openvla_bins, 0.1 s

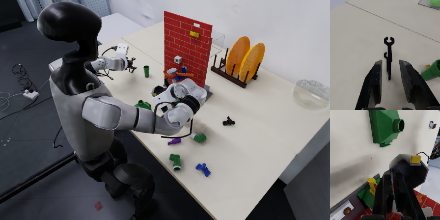R -12 -51 882, -50 12 86, -45 -88 -14, 2. L -180 -243 1080, 21 -25 94, 97 16 -17, 24. Camera 683, 0 -70 -72

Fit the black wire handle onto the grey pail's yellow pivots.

128 128 128 128 128 128 0 128 128 128 128 128 128 71
